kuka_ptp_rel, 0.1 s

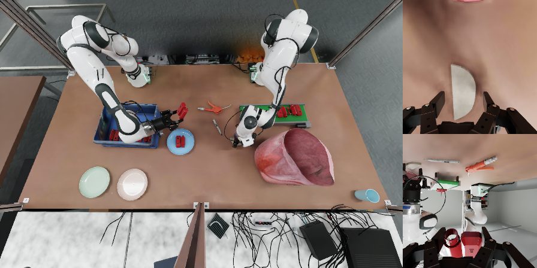R joints -6 34 24 -110 67 97 38, 445 -123 232, -49 86 -14, -87 -50 -5, 66. L joints -26 34 0 -112 -2 146 -90, 552 260 18, 0 0 -100, 91 -42 0, 69. Camera 869 24 1056, -34 -1 -94, 0 100 -2

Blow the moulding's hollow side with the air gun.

R: GRIP(25.8)
L: PTP_REL {A1 -0.64, A2 -1.99, A3 0.01, A4 -1.19, A5 0.02, A6 -0.80, A7 -0.75}
L: GRIP(68.5)
